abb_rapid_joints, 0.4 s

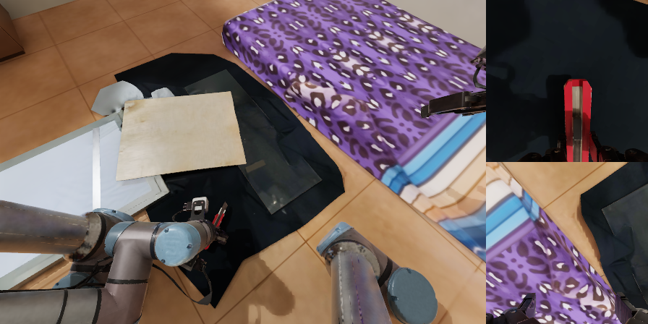R joints 46 -127 111 -94 -71 -41, 371 -440 417, 47 -1 -88, -1 100 -1, 88. L joints -3 -107 153 -141 -77 -67, 180 104 44, 23 -10 -97, 42 91 1, 28. Camera 84 9 758, 44 -2 -90, -1 -100 1
T_ROB_R: MoveAbsJ [45.5,-127.1,110.7,-94.3,-71.2,-41.0], vmax, fine, tool0;
T_ROB_R: g_MoveTo 87.6;
T_ROB_L: MoveAbsJ [-3.5,-107.5,153.1,-140.6,-76.5,-67.2], vmax, fine, tool0;
T_ROB_L: g_MoveTo 27.9;

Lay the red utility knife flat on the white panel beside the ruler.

T_ROB_L: MoveAbsJ [2.1,-120.1,147.8,-123.2,-76.3,-64.6], vmax, fine, tool0;
T_ROB_L: g_MoveTo 0.1;
